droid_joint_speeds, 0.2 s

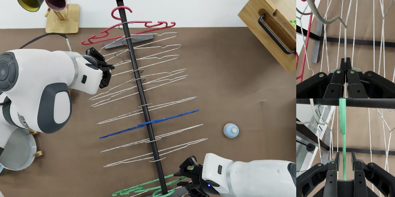R joints 68 -37 -38 -148 16 127 -80, 306 -95 224, -17 56 -81, 96 29 -1, 28. L joints -13 13 -8 -98 -18 133 65, 679 132 250, 31 -37 -88, -92 -33 -19, 3. Camera 467 2 874, 16 0 -99, -2 -100 0

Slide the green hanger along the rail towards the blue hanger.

[0.00, 0.00, 0.00, 0.00, 0.00, 0.00, 0.00, 1.00, -0.03, 0.05, -0.04, -0.03, -0.07, 0.15, 0.00, 1.00]
